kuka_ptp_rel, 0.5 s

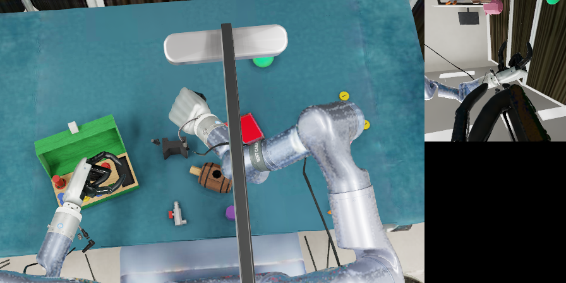R joints 107 -74 7 -103 20 49 -86, 425 14 175, 4 -22 -97, 64 75 -15, 73, tips -13 83 132, -24 142 147, -25 78 85, -39 80 71, -56 81 63. L joints -18 -76 2 -100 85 73 -41, 323 200 175, 20 -96 18, 98 20 0, 21, tips 30 94 118, 54 116 139, 40 78 77, 54 79 64, 69 81 54. Camera -60 29 1331, 35 -3 -94, -9 -100 0

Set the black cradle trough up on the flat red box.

R: PTP_REL {A1 -6.95, A2 -9.76, A3 -0.18, A4 0.26, A5 -21.81, A6 4.07, A7 2.34}
R: GRIP(80.8)
L: GRIP(28.2)
